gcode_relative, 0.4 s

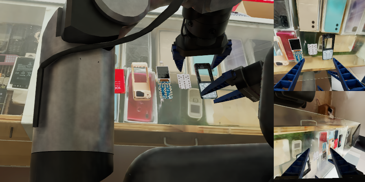R 319 -98 74, 0 67 -74, -1 74 67, 60. L 403 -73 76, -2 -14 -99, 1 -99 14, 79. Camera -14 188 690, 49 -14 -86, -7 -99 12

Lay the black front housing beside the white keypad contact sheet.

T2 G91 G1 X5.8 Y47.8 Z21.8 A4.6 B-0.2 C0.3 S79.7
